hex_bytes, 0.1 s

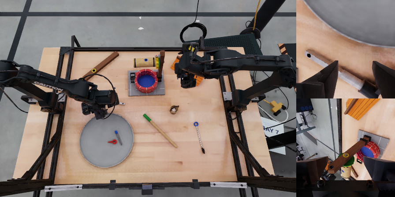R 151 686 429, -37 72 59, 4 65 -76, 79. L -197 889 298, 21 97 8, -94 23 -25, 41. Camera 933, 2 93 36, 100 -2 0

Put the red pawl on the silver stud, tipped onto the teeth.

80080080080080080000183E7E37DF81A7ED95A790
